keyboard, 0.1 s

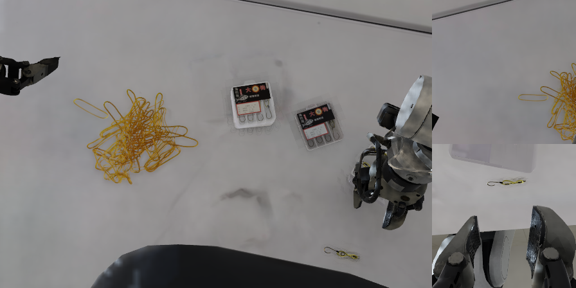R 237 923 118, -14 95 -29, 92 2 -39, 42. L -279 799 337, 37 55 74, 90 0 -44, 120. Camera 1032, 0 97 23, 100 0 0

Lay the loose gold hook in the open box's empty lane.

R> a1 s2 e2 x1
